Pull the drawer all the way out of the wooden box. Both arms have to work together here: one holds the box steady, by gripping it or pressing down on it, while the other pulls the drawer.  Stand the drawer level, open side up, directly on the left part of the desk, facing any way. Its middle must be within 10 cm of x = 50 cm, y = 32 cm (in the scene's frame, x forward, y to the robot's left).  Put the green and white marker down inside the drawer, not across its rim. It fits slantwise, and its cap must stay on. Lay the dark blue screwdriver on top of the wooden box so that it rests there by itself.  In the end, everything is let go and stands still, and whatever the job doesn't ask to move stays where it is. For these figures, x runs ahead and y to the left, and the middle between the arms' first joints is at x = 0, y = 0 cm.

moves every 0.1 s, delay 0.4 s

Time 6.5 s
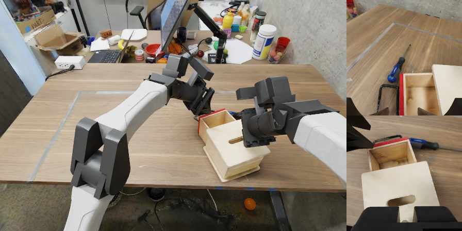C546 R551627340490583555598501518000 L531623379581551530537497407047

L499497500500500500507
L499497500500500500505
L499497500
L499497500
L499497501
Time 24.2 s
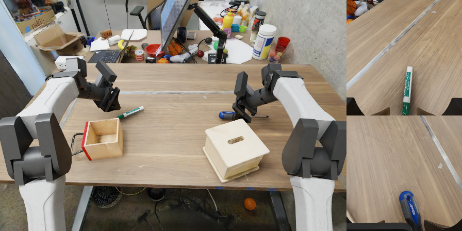C546 R559647389438572532528482594066 L443634397555563554561514422044

R500490506505499500500 L515517497496506498500
R500490506505499500500 L514515496496505497500
R500490505504499501500 L514515497496505497500
R499490505504499501500 L513515496496505498500
R499490505504499501500 L513515497496505498500
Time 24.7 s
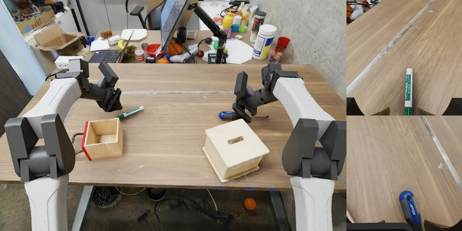C546 R559647390438572532528482594066 L444636398558562553557515419044

R498490504504500500500 L513516496496505498500
R499491504503500500500 L513516496496505498500
R499490504503500500500 L513517496496505498500
R500488504504500500500 L513517496496504498500
R500488504504500500500 L513517496496504497500
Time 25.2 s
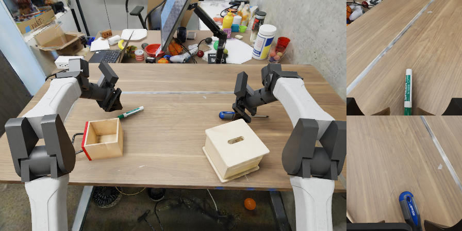C546 R559647390437571532528482594066 L444636398558562552556515419044

R500488504503500500500 L513517496496504497500
R500487504503500500500 L513517496496504497500
R500486504504500500500 L513517496496504498500
R500487504504500500500 L513517496496504498500
R500488504503500500500 L511517496496504498500
